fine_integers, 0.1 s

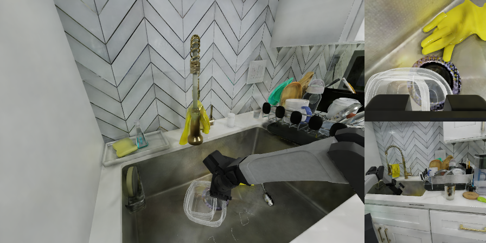R 347 468 64, 48 19 -86, 3 -98 -20, 10. Camera -33 471 600, 86 27 -44, 28 -96 -5
34682,46824,6395,-28445,386,-7350,1006

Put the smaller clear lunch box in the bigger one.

34691,46867,6372,-28437,400,-7362,0
